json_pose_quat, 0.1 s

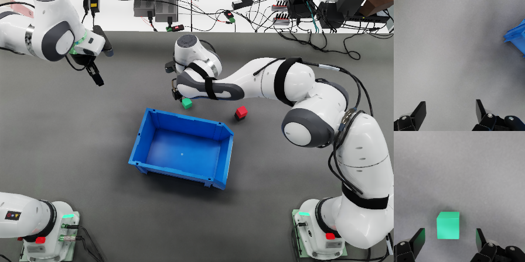R 531 6 68, -1 0 -100, 50 -87 -1, 73. L 504 354 253, -1 0 -100, -86 -50 1, 74. Camera -58 -3 1037, 39 -3 -92, -1 -100 3
{"right": {"position": [0.531, 0.006, 0.068], "rotation": [0.002, -0.967, -0.256, 0.004], "gripper": 0.073}, "left": {"position": [0.504, 0.354, 0.253], "rotation": [0.003, 0.867, -0.499, -0.002], "gripper": 0.074}}

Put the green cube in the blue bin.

{"right": {"position": [0.530, 0.004, 0.069], "gripper": 0.074}, "left": {"position": [0.507, 0.352, 0.254], "rotation": [0.003, 0.866, -0.499, -0.001]}}
